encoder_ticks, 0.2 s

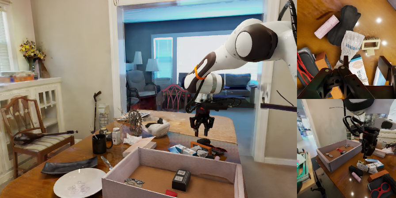R joints -39 28 -11 -99 11 121 -14, 431 -468 150, -2 14 -99, 67 74 9, 53. Camera 197 548 539, 47 -86 -19, -88 -48 -1
1600,2361,1925,924,2178,3421,1888,53

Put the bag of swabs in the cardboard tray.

1585,2449,1914,1034,2199,3371,1959,52
